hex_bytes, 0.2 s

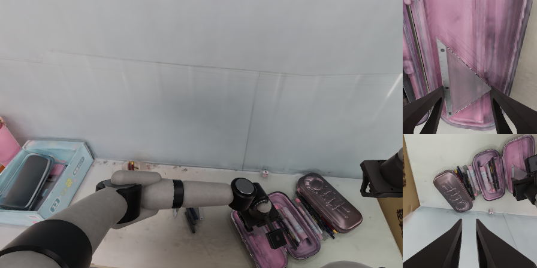R 364 475 291, -1 98 19, -100 0 -1, 17. L 157 751 342, 0 100 -2, -93 -1 -38, 58. Camera 792, -1 70 71, 100 2 0

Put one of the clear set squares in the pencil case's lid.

8037FC7FD7FA7FB807CE58068007FF8037F47FA318
